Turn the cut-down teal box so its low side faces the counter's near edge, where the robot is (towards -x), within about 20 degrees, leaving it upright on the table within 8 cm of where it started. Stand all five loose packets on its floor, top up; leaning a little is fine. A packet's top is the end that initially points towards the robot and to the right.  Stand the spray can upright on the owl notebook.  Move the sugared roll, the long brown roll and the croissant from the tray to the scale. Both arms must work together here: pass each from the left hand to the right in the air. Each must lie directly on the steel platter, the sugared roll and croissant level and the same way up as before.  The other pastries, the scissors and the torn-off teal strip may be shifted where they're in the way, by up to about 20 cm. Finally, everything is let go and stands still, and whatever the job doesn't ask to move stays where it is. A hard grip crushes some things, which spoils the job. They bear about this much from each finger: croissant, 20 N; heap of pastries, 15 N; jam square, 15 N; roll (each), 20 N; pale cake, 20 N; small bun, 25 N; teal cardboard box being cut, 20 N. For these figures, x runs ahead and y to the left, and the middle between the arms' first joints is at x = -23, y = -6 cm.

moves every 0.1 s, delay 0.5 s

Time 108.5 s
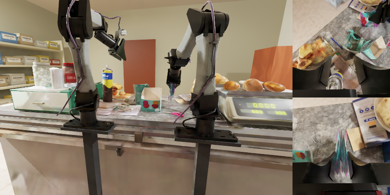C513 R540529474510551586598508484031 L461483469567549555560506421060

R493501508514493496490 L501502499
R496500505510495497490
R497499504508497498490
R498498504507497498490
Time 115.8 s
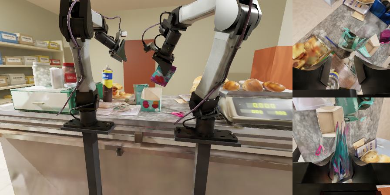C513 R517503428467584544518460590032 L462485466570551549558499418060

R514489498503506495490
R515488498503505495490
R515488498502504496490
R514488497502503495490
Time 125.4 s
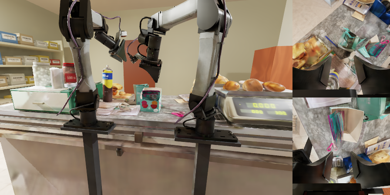C513 R509512424486595528520475595048 L462485466570551549558499418060

hold
hold
hold
hold
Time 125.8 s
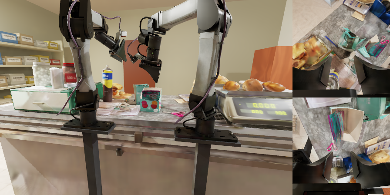C513 R509512424486595528520475595048 L462485466570551549558499418060

hold
hold
hold
hold
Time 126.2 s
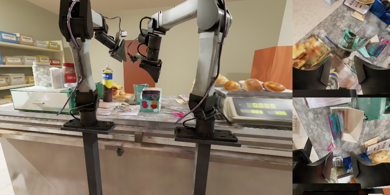C513 R509512424486595528520475595048 L462485466570551549558499418060

done
